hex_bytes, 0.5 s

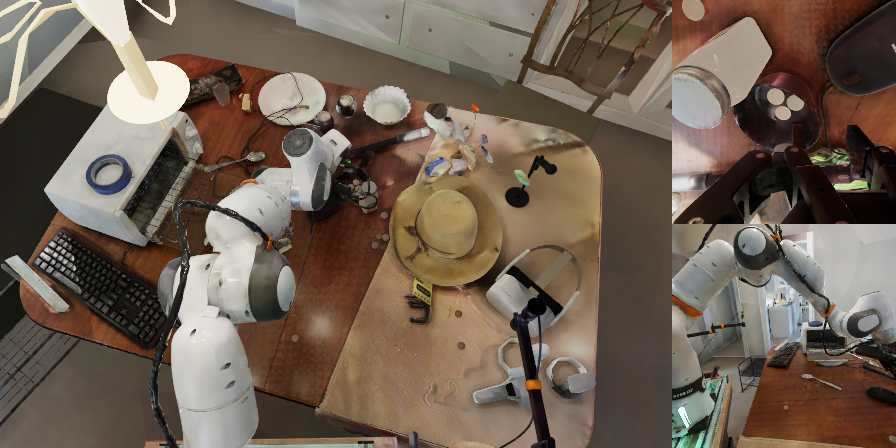R -11 1159 718, 25 92 29, -97 24 8, 37. Camera 1251, -1 89 45, 100 1 0

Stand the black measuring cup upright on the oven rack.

80480980580280A80196D
